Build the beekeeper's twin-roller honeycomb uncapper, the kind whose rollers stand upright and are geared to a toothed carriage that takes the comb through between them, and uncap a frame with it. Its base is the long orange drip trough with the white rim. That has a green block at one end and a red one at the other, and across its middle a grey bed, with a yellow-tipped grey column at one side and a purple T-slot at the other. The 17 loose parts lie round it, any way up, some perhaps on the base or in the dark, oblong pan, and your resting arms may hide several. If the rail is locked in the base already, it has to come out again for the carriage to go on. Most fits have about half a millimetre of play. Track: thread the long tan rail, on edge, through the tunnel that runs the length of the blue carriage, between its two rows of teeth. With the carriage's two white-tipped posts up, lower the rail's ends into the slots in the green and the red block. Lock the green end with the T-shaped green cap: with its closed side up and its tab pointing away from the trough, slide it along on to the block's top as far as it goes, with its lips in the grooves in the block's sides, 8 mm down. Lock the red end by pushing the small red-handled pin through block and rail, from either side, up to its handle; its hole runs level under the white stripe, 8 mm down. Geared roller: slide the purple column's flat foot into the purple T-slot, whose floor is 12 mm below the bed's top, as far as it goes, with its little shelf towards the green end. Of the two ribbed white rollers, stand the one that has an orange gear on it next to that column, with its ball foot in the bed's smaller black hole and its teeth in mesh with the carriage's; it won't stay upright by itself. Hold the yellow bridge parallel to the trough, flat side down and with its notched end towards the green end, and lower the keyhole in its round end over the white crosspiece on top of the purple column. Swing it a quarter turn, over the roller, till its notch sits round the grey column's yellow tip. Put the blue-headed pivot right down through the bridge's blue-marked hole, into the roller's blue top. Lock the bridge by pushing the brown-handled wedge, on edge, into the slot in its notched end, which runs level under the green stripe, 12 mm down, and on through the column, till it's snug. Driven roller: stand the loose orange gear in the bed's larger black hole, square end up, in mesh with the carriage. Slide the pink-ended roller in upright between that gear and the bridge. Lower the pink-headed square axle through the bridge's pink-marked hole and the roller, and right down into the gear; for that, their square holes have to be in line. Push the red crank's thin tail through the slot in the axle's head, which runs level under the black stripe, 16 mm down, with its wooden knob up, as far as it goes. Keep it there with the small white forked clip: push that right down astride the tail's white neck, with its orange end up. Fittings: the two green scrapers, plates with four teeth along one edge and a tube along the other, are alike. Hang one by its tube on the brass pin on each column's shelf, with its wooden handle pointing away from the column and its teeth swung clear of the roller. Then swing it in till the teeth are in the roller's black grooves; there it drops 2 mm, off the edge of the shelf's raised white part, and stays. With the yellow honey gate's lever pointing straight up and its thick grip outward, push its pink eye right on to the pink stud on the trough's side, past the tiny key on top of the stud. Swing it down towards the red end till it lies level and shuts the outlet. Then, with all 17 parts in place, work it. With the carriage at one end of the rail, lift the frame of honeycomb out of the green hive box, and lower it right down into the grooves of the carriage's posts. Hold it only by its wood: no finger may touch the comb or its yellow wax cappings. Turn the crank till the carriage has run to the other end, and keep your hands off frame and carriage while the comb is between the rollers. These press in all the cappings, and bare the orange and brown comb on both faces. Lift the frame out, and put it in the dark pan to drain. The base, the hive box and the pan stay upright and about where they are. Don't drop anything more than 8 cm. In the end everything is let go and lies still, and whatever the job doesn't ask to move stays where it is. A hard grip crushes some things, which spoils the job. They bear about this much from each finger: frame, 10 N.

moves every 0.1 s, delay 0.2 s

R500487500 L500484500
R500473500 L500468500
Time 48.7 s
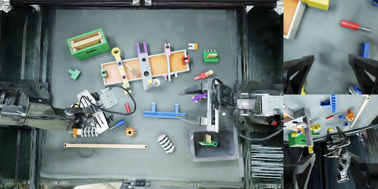C586 R528633254410544501489479403065 L464665249528594518448499585064

R506455500500500498500 L503447500
R513445499501499496500 L504435499
R525446500501500492500 L504430499
R534450500501500490500 L504429499
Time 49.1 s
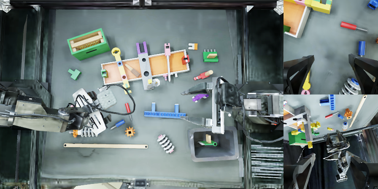C586 R531623253413549500489480403065 L463652249526595519448498585064

R536459500501500491500 L501437501499499497500
R534467500501500492500 L498445503498499497500
R532472500501500493500 L496451504497499497500
R532476499500500494500 L489456509495497495500
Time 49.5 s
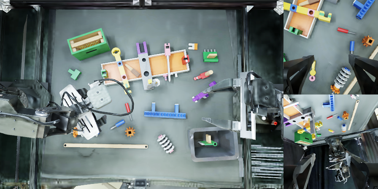C586 R544609253420560501487483402065 L462632249527595518447499585064

R533477499500500495500 L482460513494495494500
R533478498500500495500 L479462516493494493500
R522484498500500497500 L486473511495496495500
R522485497500499497500 L484474509495497494500
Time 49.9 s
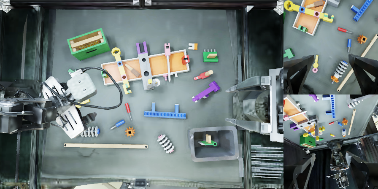C586 R556603253425566501485485402065 L456619253530594513444507582064

R526485497500499496500 L478473508494497492500
R531484497500498495500 L472470511492496491500
R521488497500498497500 L480481508495496494500
R517489499500499498500 L478484505495497494500
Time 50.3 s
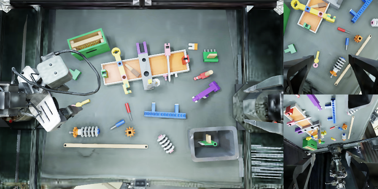C586 R566599252430571500486486402065 L449610256538592507441518579064

R516490499500500498500 L473483501494498492500
R518490499499500498500 L466479503494496491500
R512492498 L477486502496497494500
R505493499 L478488497496499493500
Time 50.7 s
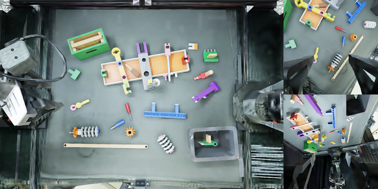C586 R572598252432574499487487402065 L439603257546589503440529575064

R501495500 L476489494497499491500
R500495500 L475489495497499491500
R500495501 L479491495497499492500
R500495501 L487494498498499496500
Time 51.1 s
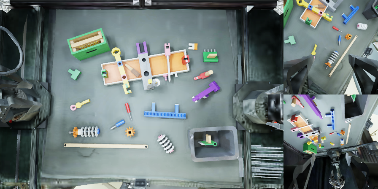C586 R574597252433574499487486402065 L430599256556583501443538573064

R499495501 L490496497499499496500
R499495500 L491497495500500496500
R499495500 L492497495500500496500
R499495500 L495498495
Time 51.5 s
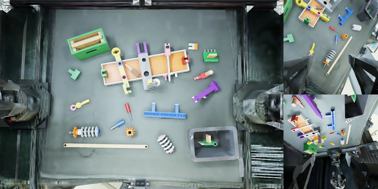C586 R574597252433574499486486402065 L425597255561579501444543571064

R499495499 L496499496500501498500
R499495499 L497499496500501498500
R499495499 L497499496500500498500
R499495500 L497499496
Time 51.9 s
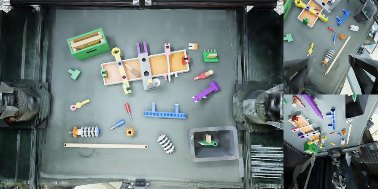C586 R574597252433574499486486402065 L422596253564576501446545571064

R499495500 L498499496500502499500
R499495500
R499495500 L502501501
R499495500 L503502501
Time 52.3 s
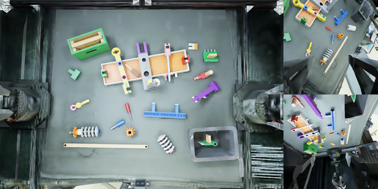C586 R574597252433574499487486402065 L420595252567575500448547571064

R499495500 L503502501
R499495500 L503501501
R499495500 L503501501
R499495499 L503501500
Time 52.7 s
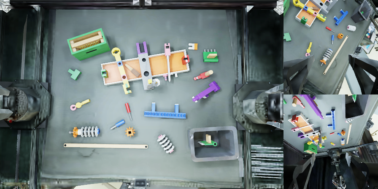C586 R574597252433574499486487402065 L420595252566575500447547571064

R499495500 L503501500
R499495500 L503501500
R499495500 L503501500
R499495500 L503501500
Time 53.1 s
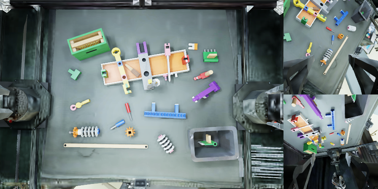C586 R574597252433574499487486402065 L420595252566575500447547571064

R499495500 L503500500
R499495500 L503501500
R499495500 L503501500
R499495500 L503501500
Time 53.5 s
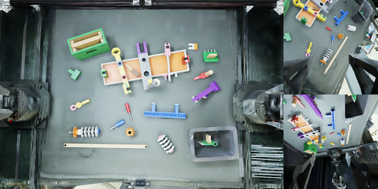C586 R574597252433574499486486402065 L420595252566575500447547571064

R499495500 L503500500
R499495500 L503500500
R499495500 L503500500
R499497500 L503501500
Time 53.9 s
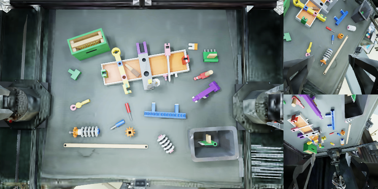C586 R574597252433574499487486402065 L420595252566575500447547571064

R499497500 L503500500
R499498500 L503500500
R500497500 L503500500
R499497500 L503501500
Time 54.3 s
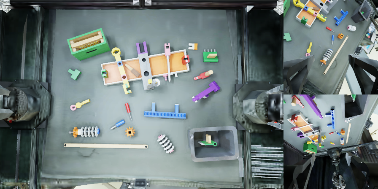C586 R574597252433574499487486402065 L420595252566575500447547571064

L503501500
L503501500
R499498499 L503500500
L503500500
